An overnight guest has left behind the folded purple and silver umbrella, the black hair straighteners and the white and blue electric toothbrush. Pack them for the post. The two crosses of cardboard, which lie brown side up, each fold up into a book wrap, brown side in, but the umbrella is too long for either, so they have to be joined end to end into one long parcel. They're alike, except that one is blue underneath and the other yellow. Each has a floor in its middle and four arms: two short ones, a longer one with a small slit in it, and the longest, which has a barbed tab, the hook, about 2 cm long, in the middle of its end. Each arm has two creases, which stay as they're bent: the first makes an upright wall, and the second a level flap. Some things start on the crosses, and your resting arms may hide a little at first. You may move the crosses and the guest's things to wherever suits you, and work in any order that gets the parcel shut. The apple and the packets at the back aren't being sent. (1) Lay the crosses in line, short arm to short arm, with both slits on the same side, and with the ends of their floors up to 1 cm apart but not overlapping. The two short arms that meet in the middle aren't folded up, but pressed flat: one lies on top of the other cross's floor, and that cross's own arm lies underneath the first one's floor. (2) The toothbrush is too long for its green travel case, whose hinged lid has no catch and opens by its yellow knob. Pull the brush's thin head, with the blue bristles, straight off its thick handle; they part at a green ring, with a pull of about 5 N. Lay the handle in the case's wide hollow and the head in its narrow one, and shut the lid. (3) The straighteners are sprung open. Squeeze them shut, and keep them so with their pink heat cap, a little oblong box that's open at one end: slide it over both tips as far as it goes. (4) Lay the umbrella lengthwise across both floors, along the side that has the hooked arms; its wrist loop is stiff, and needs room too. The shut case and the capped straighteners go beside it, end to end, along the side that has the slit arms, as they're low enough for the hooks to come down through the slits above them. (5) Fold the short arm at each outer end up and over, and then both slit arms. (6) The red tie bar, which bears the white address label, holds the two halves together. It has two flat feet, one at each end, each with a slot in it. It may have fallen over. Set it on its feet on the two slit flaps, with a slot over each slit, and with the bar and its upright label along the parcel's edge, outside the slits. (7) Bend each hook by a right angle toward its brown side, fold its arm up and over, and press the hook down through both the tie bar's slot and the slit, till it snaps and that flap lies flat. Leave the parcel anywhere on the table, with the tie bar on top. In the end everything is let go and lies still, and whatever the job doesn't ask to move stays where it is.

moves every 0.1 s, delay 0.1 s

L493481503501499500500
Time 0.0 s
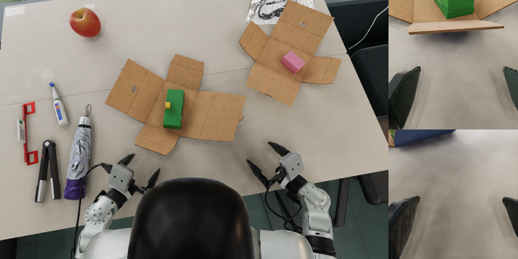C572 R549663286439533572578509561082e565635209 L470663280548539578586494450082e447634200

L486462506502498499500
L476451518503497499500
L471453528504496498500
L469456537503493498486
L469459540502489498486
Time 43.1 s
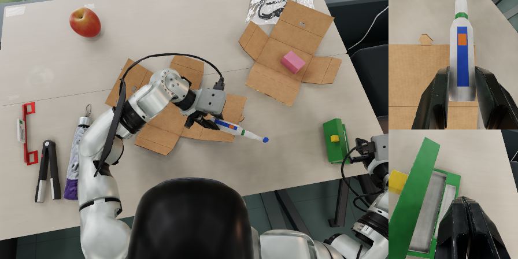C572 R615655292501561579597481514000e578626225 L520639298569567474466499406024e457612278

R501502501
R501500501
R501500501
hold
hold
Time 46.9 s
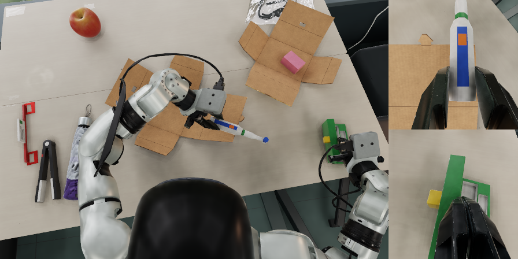C572 R602653292501562579597482513000e575630219 L520639298569567474466499406024e457612278

R504499498
R499500499
R496500499
R495498500
R493498501
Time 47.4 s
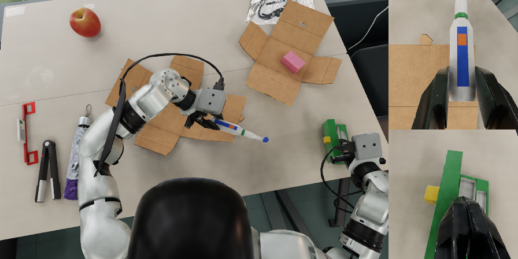C572 R603653291502563578598482512000e575630219 L520639298569567474466499406024e457612278

R492499502
R493499502
R495498502
R498498501
R499498501
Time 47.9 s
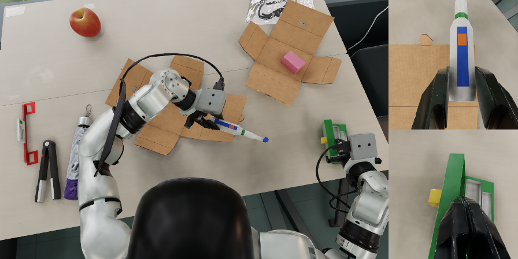C572 R601654291502563578598482512000e574630218 L520639298569567474466499406024e457612278

hold
R499498501
R499498501
hold
hold
hold
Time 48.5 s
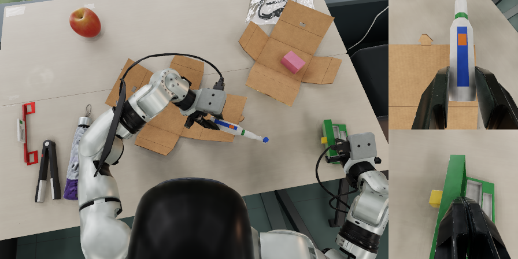C572 R600653291502562578598482512000e574630218 L520639298569567474466500406024e457612278

R504484500
R508468500
R493467502501494502540
R475476503502488505540
R471486503502488505528
R469486503502487505508
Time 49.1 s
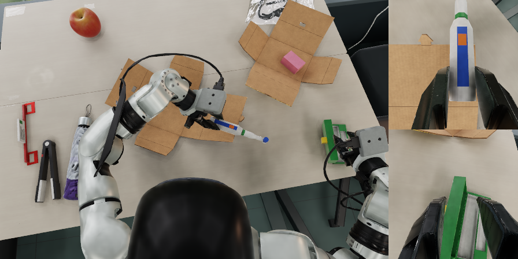C572 R596643293493561579597484520035e577626219 L520639298569567474466500406024e457612278

R466485503503485505500
R471487503503487504500
R469487503503486504500
R465485504503484504500
R470487503502486503500
